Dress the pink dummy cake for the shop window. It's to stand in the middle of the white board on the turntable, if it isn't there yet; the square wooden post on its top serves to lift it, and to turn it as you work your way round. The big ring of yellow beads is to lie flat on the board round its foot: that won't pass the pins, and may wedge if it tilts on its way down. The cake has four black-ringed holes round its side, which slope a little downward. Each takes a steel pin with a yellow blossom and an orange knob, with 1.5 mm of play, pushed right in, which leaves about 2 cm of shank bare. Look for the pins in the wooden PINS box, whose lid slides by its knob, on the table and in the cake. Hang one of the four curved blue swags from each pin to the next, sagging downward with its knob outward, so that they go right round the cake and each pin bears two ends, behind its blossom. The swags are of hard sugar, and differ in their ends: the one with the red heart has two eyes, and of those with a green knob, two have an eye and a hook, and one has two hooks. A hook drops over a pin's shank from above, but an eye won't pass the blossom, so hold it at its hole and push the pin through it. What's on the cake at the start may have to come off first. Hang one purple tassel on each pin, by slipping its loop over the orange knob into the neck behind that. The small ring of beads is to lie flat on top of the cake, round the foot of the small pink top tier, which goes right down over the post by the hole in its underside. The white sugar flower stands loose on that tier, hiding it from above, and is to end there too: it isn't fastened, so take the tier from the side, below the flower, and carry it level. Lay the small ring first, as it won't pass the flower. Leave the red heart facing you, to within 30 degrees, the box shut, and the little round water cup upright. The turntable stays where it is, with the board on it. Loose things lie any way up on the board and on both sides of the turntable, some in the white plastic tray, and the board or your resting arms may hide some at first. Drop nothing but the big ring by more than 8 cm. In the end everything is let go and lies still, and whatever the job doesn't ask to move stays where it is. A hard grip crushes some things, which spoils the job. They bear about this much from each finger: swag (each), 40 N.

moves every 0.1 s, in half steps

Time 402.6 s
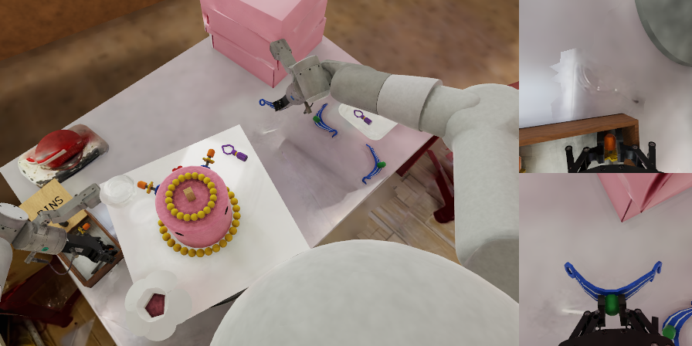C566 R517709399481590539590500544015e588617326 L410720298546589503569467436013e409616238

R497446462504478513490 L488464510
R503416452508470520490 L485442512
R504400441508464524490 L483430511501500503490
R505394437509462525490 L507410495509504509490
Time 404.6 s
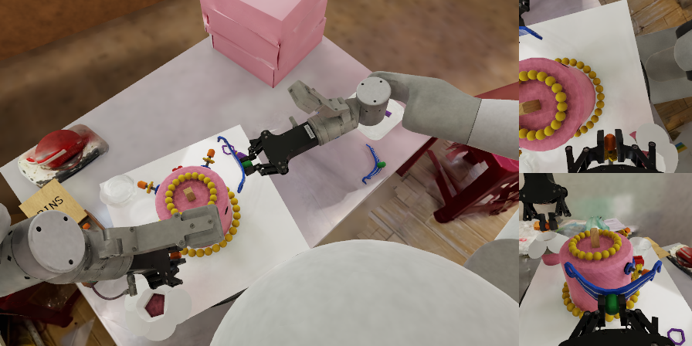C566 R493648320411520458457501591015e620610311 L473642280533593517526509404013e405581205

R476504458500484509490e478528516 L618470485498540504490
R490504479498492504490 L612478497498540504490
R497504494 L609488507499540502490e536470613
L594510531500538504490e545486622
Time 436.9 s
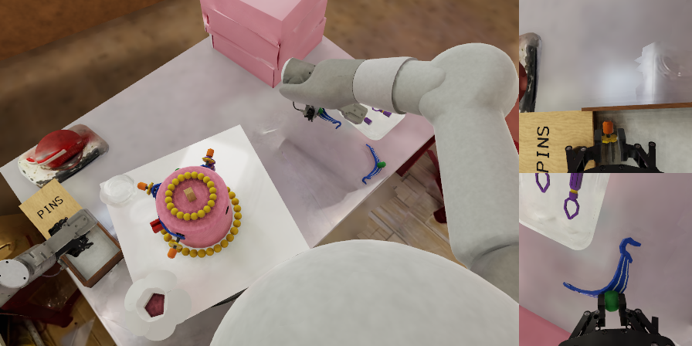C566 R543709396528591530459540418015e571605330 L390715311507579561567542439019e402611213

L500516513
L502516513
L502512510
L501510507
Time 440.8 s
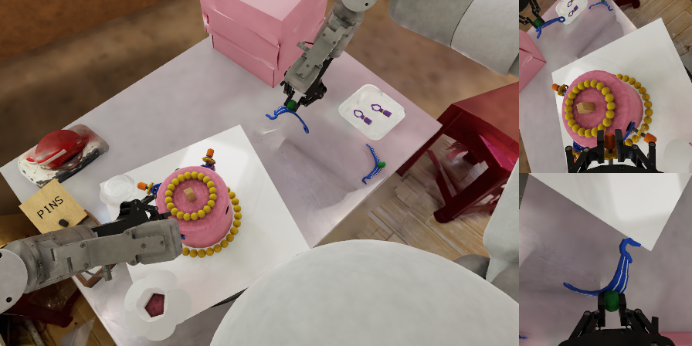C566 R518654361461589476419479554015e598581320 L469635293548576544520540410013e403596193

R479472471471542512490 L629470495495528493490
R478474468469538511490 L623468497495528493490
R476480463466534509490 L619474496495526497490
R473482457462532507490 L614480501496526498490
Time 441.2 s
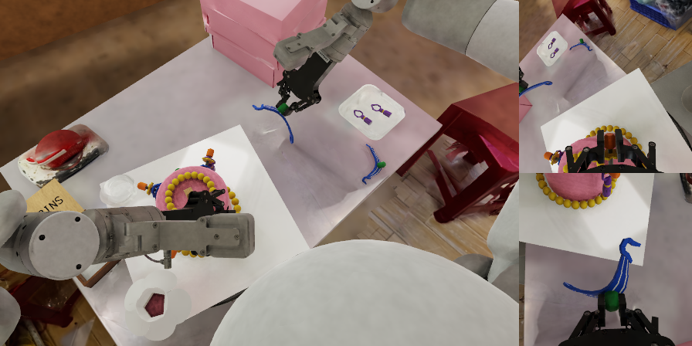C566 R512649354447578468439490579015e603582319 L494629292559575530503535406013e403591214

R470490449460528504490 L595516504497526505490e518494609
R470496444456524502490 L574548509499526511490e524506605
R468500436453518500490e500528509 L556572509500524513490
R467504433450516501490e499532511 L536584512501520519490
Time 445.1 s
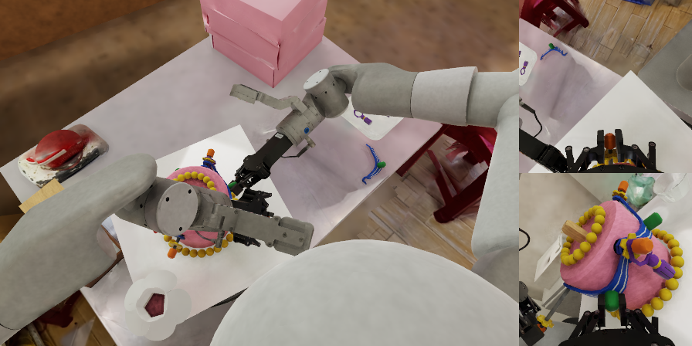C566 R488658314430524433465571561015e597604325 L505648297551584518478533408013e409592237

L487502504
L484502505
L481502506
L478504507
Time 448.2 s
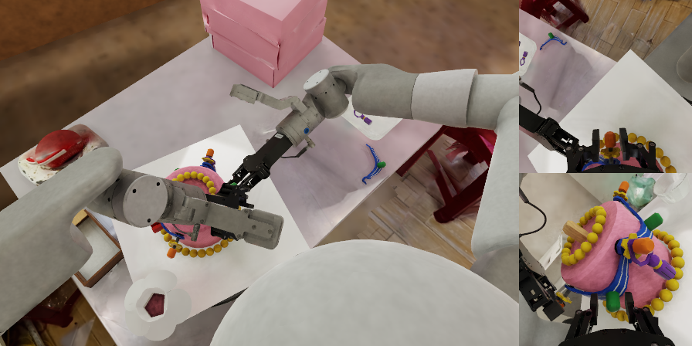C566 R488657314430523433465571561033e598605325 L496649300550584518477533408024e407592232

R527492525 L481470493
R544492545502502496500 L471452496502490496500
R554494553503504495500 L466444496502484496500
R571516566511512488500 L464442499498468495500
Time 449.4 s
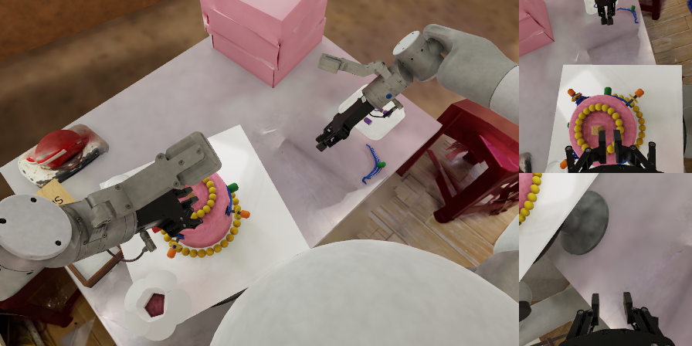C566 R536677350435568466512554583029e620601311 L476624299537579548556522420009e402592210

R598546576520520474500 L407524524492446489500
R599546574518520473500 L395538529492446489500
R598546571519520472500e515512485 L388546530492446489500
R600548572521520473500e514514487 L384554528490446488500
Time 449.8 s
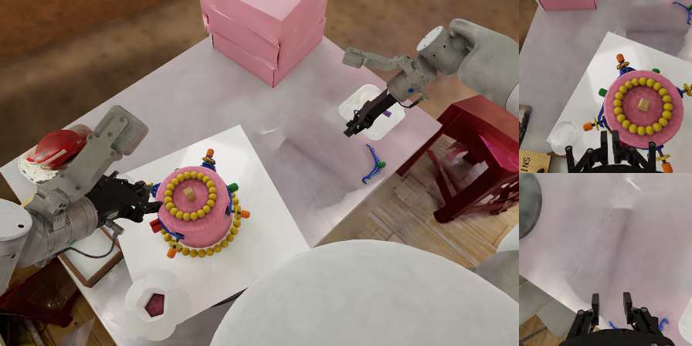C566 R559688368449585489536533587029e623602308 L453632306521580557586512451005e402597203

R600552568518520473500 L385558526490446488500
R600552568518520473500 L390564524489448490500e501500485
R598550567518520473500 L395570520488450492500e501496494
R600552568519520472500 L398574515488452494500
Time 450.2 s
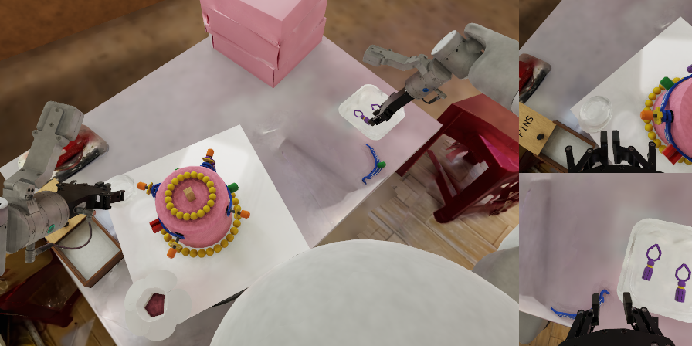C566 R580698383467594509554511584029e624604307 L431645311506583556599503485005e402598201

R600552568519518472500 L404582511488454494500
R588546557515516476500 L410590508488456494500
R578542550512516477500 L413594507486456493500
R553532537509510482500e488522510 L414596505486456493500
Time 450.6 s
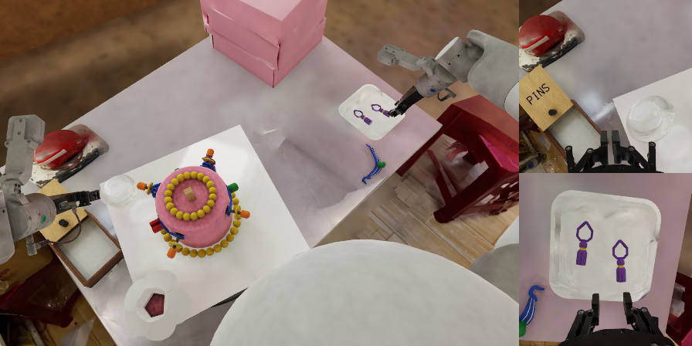C566 R598706396486596523563491577029e621606310 L412663313493587548598498518005e401601205

R534524522506506489500e493520505 L414596505485456494500
R517516507 L414596505485456494500
R504508500 L414596505485456494500
R497500501 L412596504485456494500
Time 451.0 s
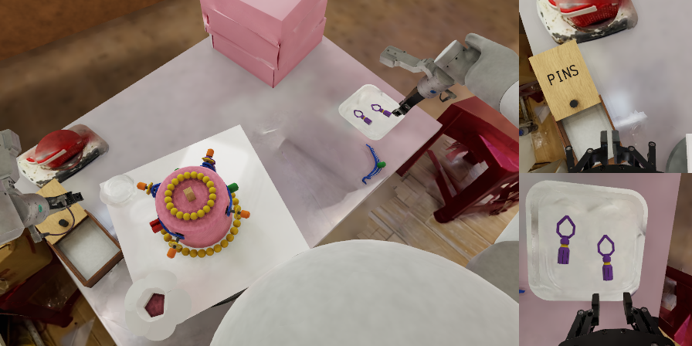C566 R601709398489596525565488575029e620608311 L394682315483592535587497549005e402605215

L414596505487458495500e510548559
L424586503487462495500e513554557
L436578503489464494500
L453554505493474496500
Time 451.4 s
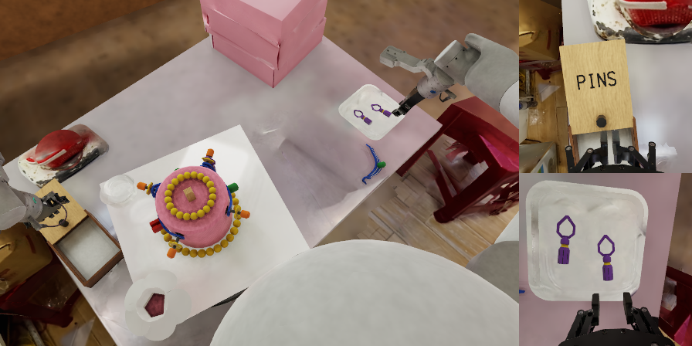C566 R601709397489596525565488575029e620608311 L380697316479595523572499569005e404613225

L468536501495484497500
L482518500496492498500e507524513
L495508497e503518499
hold
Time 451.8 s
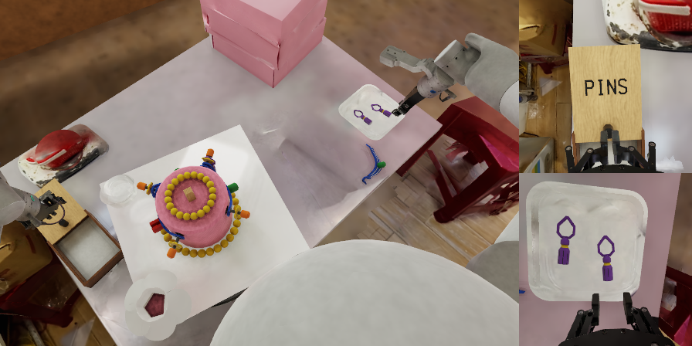C566 R601709398489596525565488575029e620608311 L376701316479596519567500574005e406617229

hold
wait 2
R491524509504496502500 L494524503
R479550518506494501500 L488548510501500503500
R486558511 L493554510
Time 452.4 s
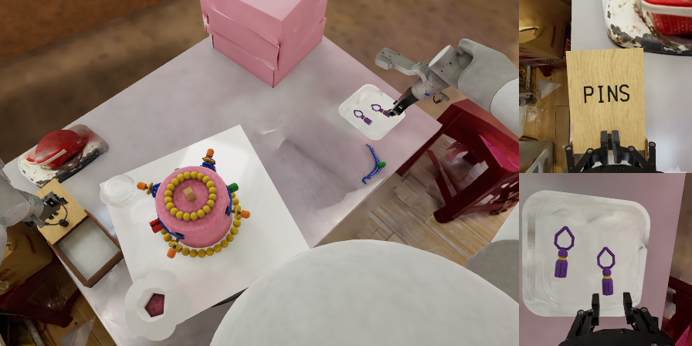C566 R599713400487595528563486576029e618610313 L375705318478595520567500574005e407619231

R493552505 L495546506e513536514
R500538504 L497530501e510530503
R501530503 L506522497
R501516503500500500477 L516510486
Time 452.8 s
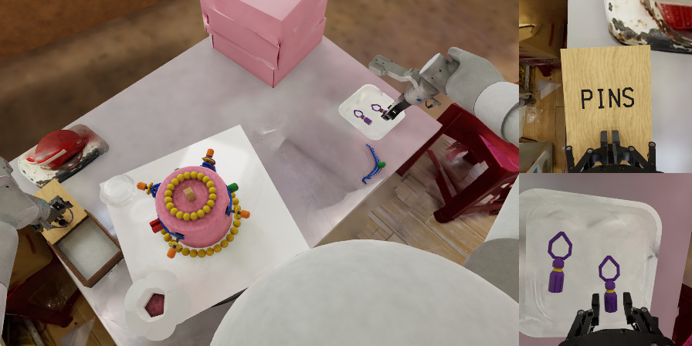C566 R597720402488595527563486577024e613614316 L375712318478595520567500574005e408624232

R501508498500500500477 L528504476
R501502498500500500486 L539502459
R501502498498500499492 L548500451
R502502496498500499492 L531500466e494516456
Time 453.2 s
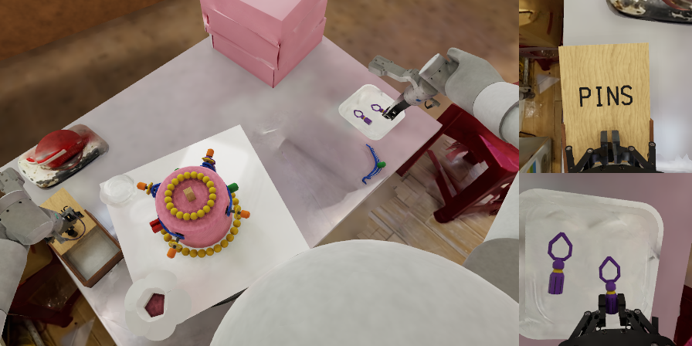C566 R597721402487595527563487577014e612615316 L383712311477595520567501574005e406624223

R503502499500500500492 L532502469e497520458
L547504457
L533504467
L526502471
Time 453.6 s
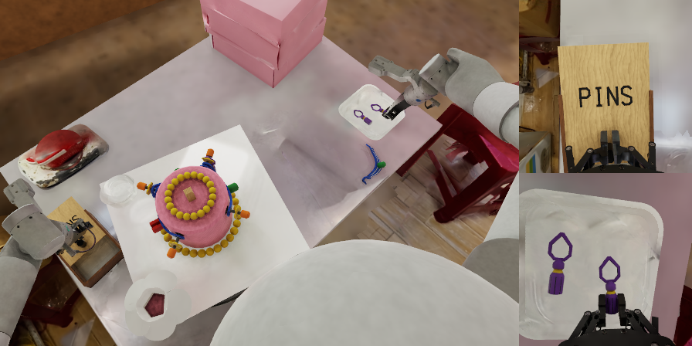C566 R597721402487595527563486577014e612615316 L390713304478595520567500574005e405626216

L533500467
L534500466
L526502471
L522502475e502510474
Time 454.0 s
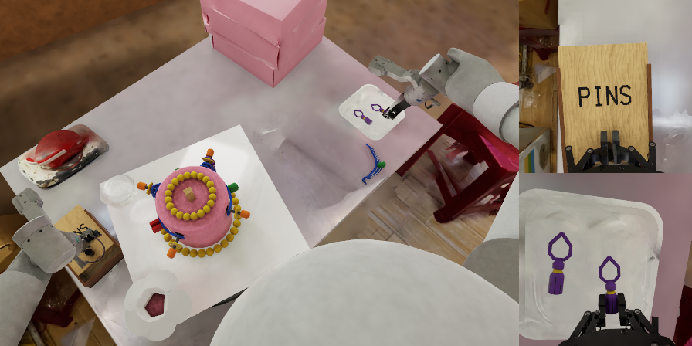C566 R597721402487595527563486577014e612615316 L396712299478595520567500574005e404625211

L517502480e502510479
L515502485
L509502487
L506502489
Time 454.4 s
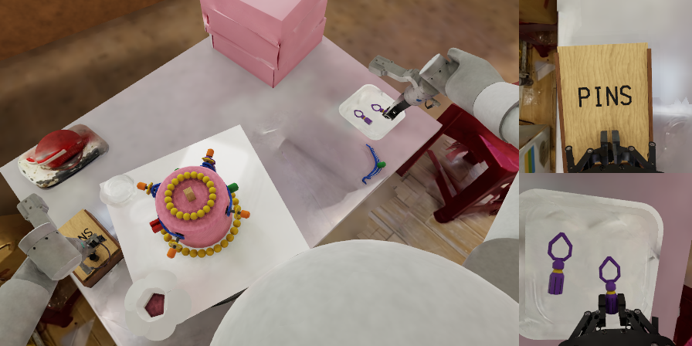C566 R597721402487595527563486577014e612615316 L399713296478595520567500574005e404626208

L506500488
L508500488
L509502487
L506502489
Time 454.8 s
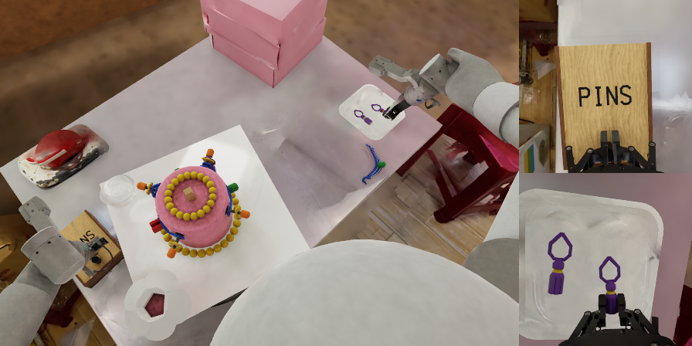C566 R597721402487595527563486577014e612615316 L401712295478595520567500574005e404626207

L502502492
L500504496
L500504496
L500504496
L500504496
L500502496
hold
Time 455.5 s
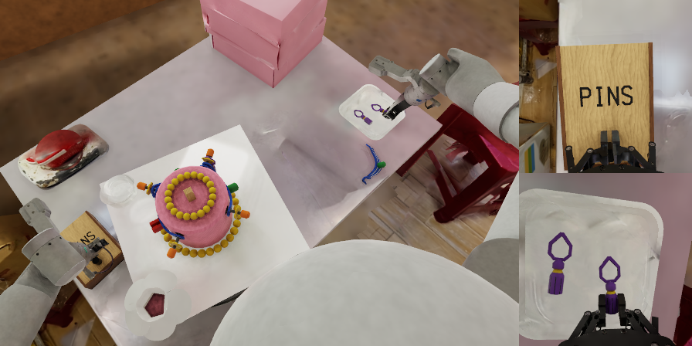C566 R597721402487595527563486577014e613614316 L401713294478595520567500574005e404626206

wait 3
R501480498 L495488506
R501460498 L490478511
R488436498504498505490 L490450515504502502500
R476424494505498507490 L493428514504506502500
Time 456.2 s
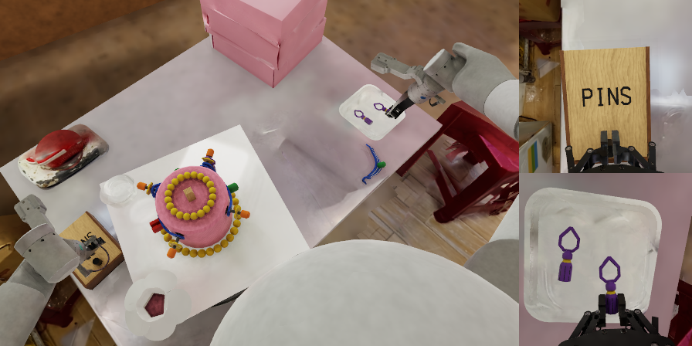C566 R597714399487596526562487577014e618611312 L401707294478596519568501573005e404624205

R451428463510494521490 L508416511506524505500
R426434439513488532490 L521414511507542508500
R423442419513488536490 L529416509506550510500
R420442420513488536490 L529414509508552511500
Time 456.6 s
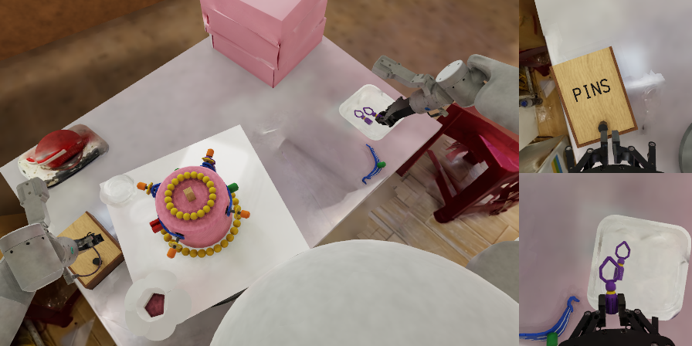C566 R583703385466589530557495582014e631606299 L406691295481594528587503549005e403618200

R422444416514488534490 L530414507508554511500
R421444418514488534490 L529414506508554511500
R421446414511488535490 L530414507508552511500
R422450412512488533490 L531414505508552511500
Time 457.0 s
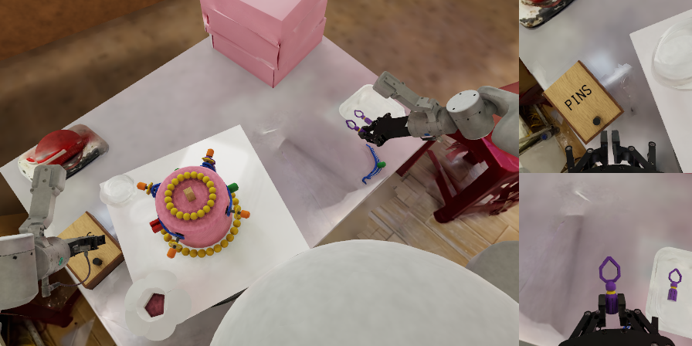C566 R566693366442575533550501587014e639603284 L414675295488592538599509510005e402613194

R424450413512488533490 L524430506507540508500
R423450410511486535490e512474459 L517448507505528507500
R422450412512488533490e509472471 L517456507503526506500
R425462405508488531490 L518456505503526506500
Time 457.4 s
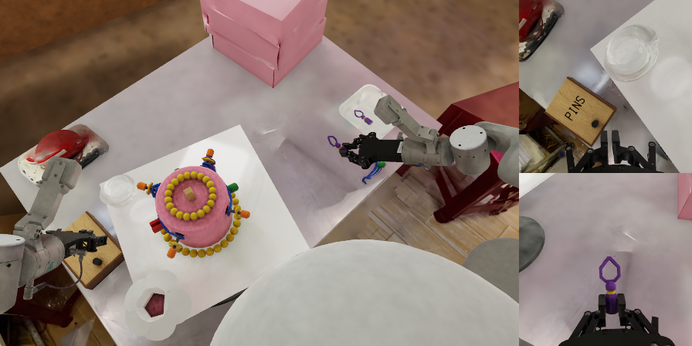C566 R549683348422555532540504591014e641600276 L419666295494591542598512487005e403608192

R423456406508486531490 L515454506505526507529
R423454410510486532490 L519456507503528506529
R420450411511486535490 L520458508503526506520
R421452409509486534490 L521456511503526506505
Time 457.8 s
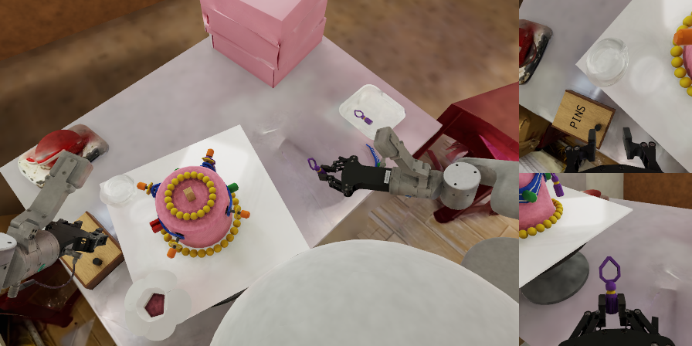C566 R533674329409532526530505595014e641599276 L423659296499590544593516468033e403601192

R417452407509486534490 L540450514502540510500
R417452407509486534490 L553440516501550512500
R416452407509486534490 L561436521502554510500
R416452407509484534490 L560440522501554512500
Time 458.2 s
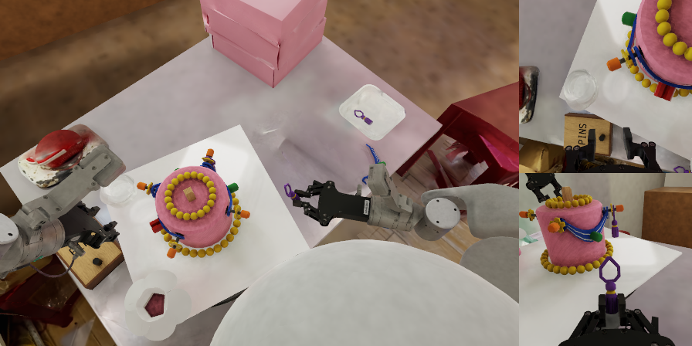C566 R517664310402507519520503598014e637604287 L434648298509590542575522437033e402595197

R424456413507484531490 L559446521500554513500
R432460422504486527490 L556452522500554513500
R453470444503490520490 L549458519499552515500
R466478462502494514490 L545464517499552515500
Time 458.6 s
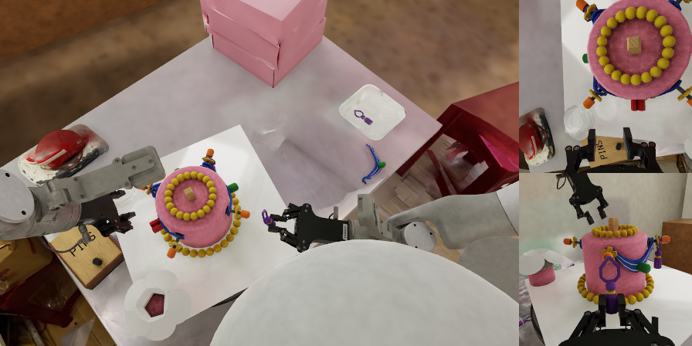C566 R506658297401491512512501599014e630611300 L446640301517592535542526413033e404586207

R483488485501498507490e491520509 L540470514497554514500
R493492496e502510496 L536476512496552516500e519450546
L532482512495552518500e523450546
R499496502 L529484509495552518500
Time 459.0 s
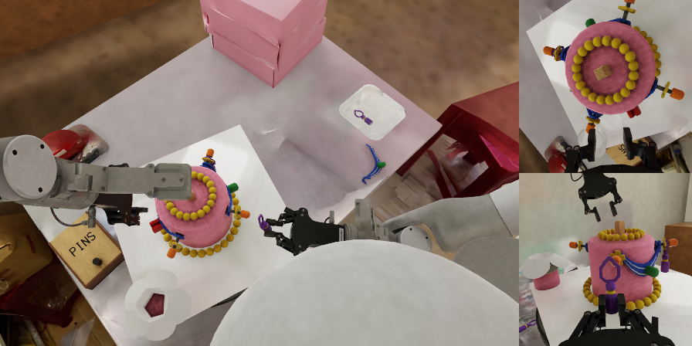C566 R504658295401489511511502599014e629613300 L454636303519595524502524403033e407577216

R498494504 L528484510496552516500
R498492504 L531484509494552515500
R498494504 L533484510496552516500e538454549
R498496504 L533486510496552516500e548440543
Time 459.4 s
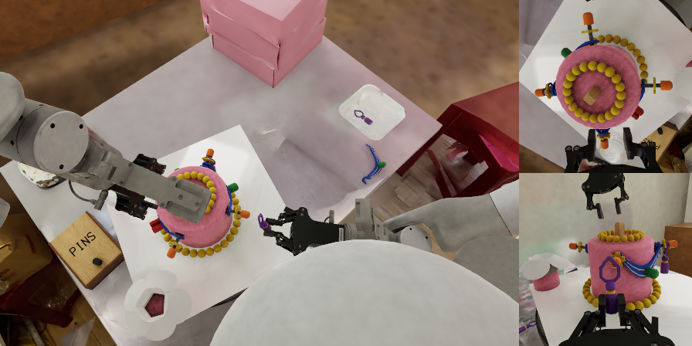C566 R504657295401489511511502599014e629613300 L459634304517597515467520408033e412571225

L528484510495552518500
L528484510495552518500
L528484510495552518500e569438536
L528484510495552518500e576438532
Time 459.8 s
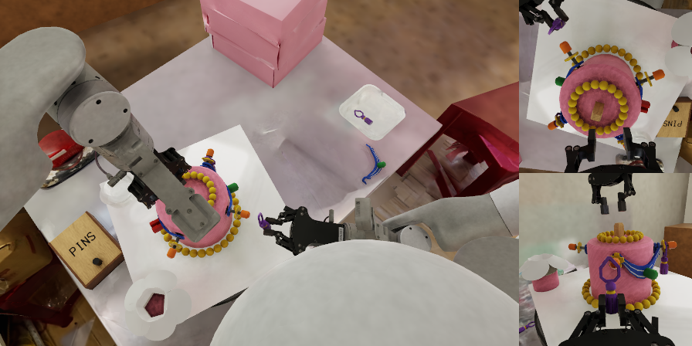C566 R504657295401489511511501599014e629613301 L467632305509600504429509431033e424559234

L524484510497546519500
L522488509497540514500
L517490507497530510500
L511492506500520509500e542472506
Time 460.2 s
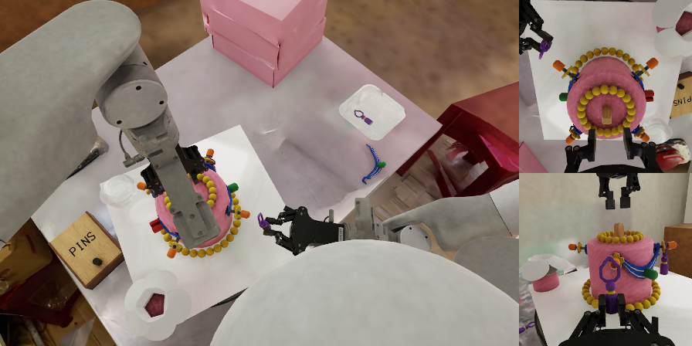C566 R504657295401489511511501599014e629613301 L471630306502600500414502450033e433554238

L504494505502510505500e528480499
L498494504
L498496504
L501496503
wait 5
R490500506499496502490
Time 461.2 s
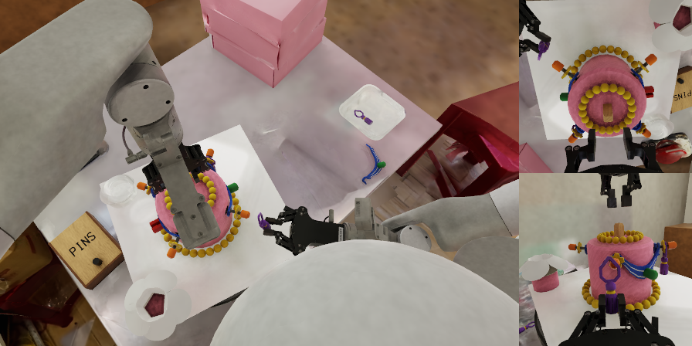C566 R504657296401488511510502599014e629613301 L471630307500600501411500453033e437551238

R480498512496492503490
R478498511499492502490
R481498506
R483500502
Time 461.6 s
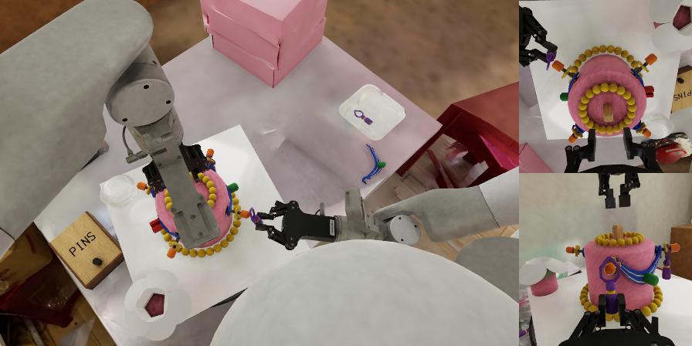C566 R500657298401488507507503600014e626615304 L471630307500600501411500454033e437551238

R485502503
R485504503
R482502504
R488502501
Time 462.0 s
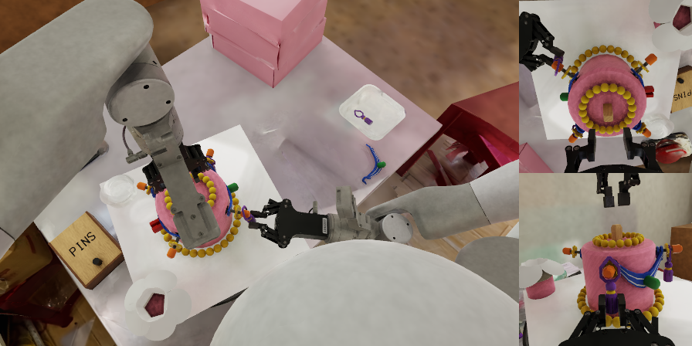C566 R497657299401488507507503600014e624616306 L471630307500600501411500454033e437551238

R490502502
R487502502
R487502502
R496508500
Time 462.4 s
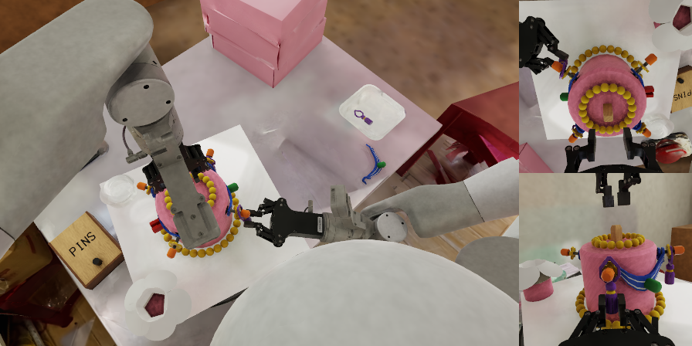C566 R495657299401487507507503600014e622617307 L471630307500600501411500454033e437551238

R501514498
R502512496
R502506496498500499518
R501504498498500499518
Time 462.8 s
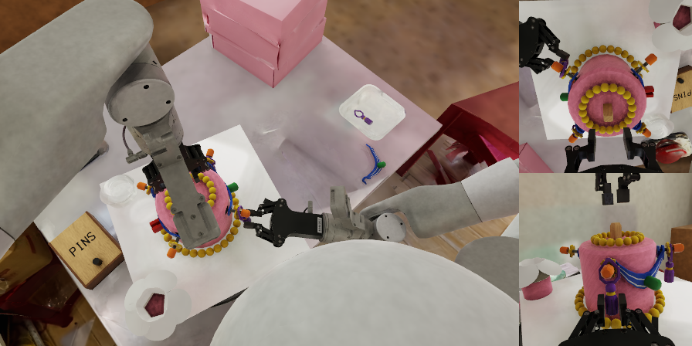C566 R495658300401487507507503600022e622618308 L471630307500600501411500454033e437551238

R501504498500500500514
R502504496
R502504496
hold
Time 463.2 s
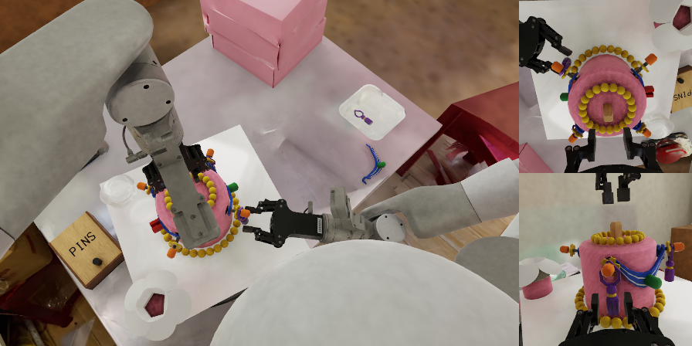C566 R495659299401487507507503600030e622618308 L471630307500600501411500454033e437551238

hold
hold
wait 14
R516502499 L500528500498496499500
R535504498 L500556500
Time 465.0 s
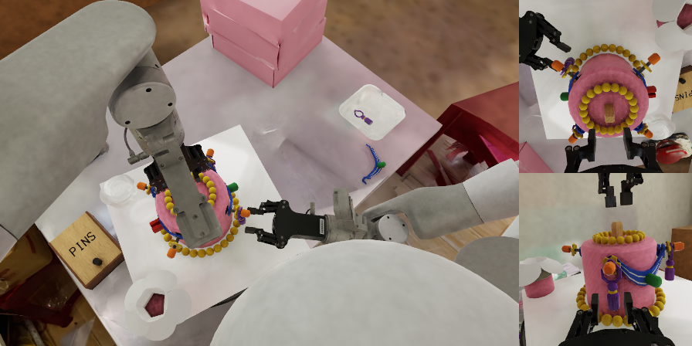C566 R497659299401486507506503600030e623617306 L471633308500600501412501453034e437551239

R555510499 L500562496496496500500
R565512500499500497500 L500552496e522492509
R577524524498500483500 L499538497e527484505
R586532551498502470500 L496526495
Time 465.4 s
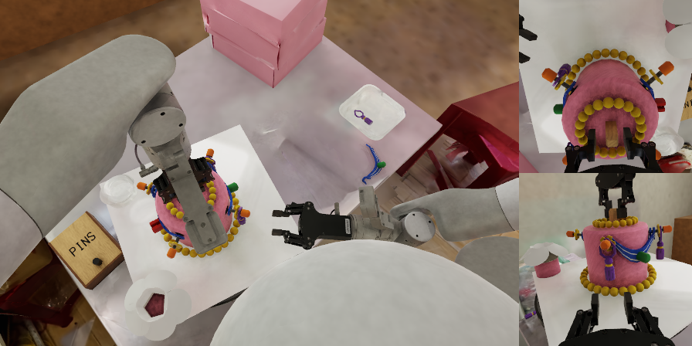C566 R511663300400495505505505600030e631610297 L472642307500600500413500452034e439551241

R594528571501504464500 L497514496499498502467
R595528577502504461500 L499508497500498500467
R598532580502504461500 L498504499500498500479
R598534580501504460500 L500504500500498500487e512492499
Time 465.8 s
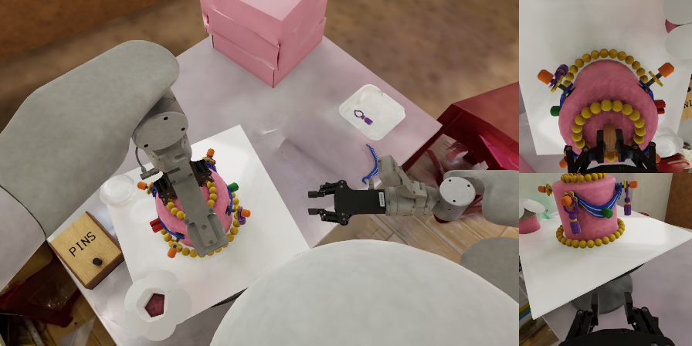C566 R530671313403524505506505600030e640599279 L471643307499600500413499451014e440551241

R594538578501504460507e509466462 L500504500498498499487e512492499
R593538577502506461507e501472480 L501502498500500500487
R595552565499506459505
R594552567498506461500
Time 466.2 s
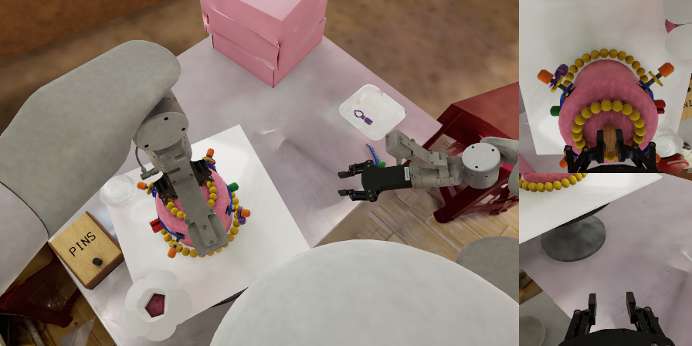C566 R549681328415552507510503599036e641595274 L471643307499600500413499451014e441550241

R591552568499506463500
R588552566499506463500
R587554563498506465500
R587554563497508467500
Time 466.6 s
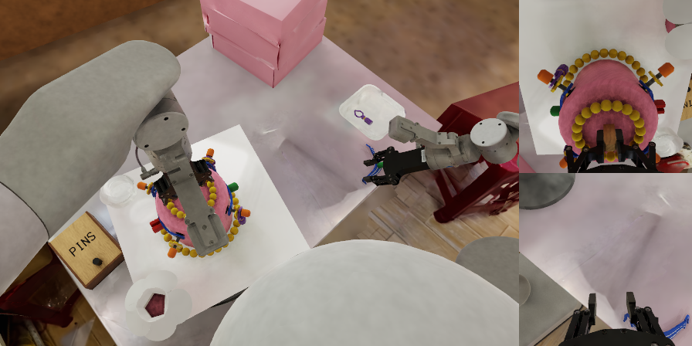C566 R569693341432573510516501599037e641596277 L471643307499600500413499451014e441550241

R587556559495508466500
R586556556494508468500
R577550551494506472500
R569546545494506477500
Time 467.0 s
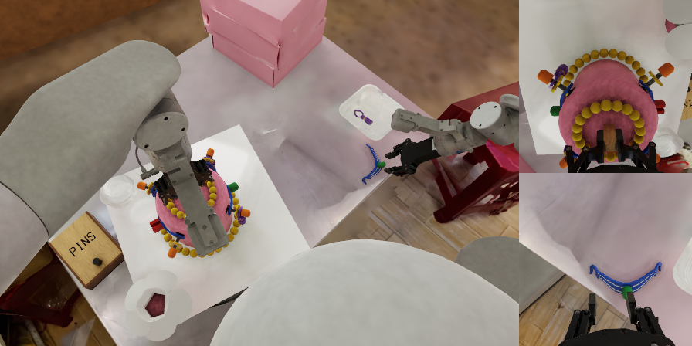C566 R587705352451587510521501598037e639599283 L471643307499600500413499451014e441550241

R546532533497504485500
R529522522498502487500
R512508511498502495500
hold
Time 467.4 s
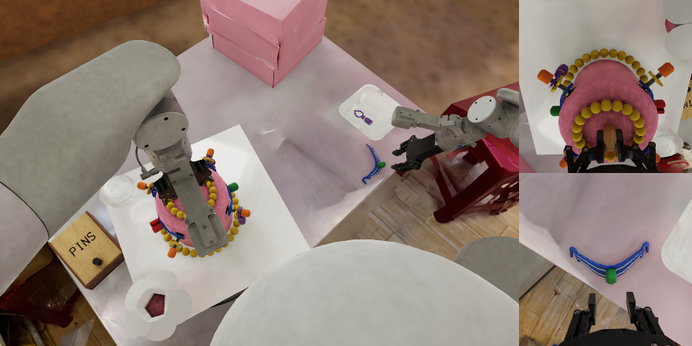C566 R592709356457590509523501597037e637602287 L471643307499600500413499451014e441550241

hold
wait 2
R491518504 L500498500
R480538508502498501500 L500492500
R475546505501494503500 L501488498
